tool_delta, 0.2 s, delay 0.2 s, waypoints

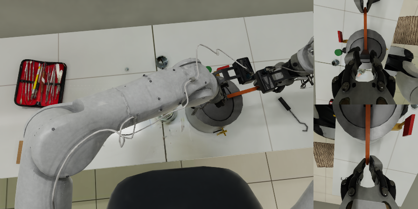R 354 826 282, -49 86 -15, -30 0 95, 10. L 208 762 239, 52 84 16, 29 0 -96, 25. Camera 993, 0 97 26, 100 0 0

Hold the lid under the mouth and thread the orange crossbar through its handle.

R511500506500499501490 L500500500500500498475
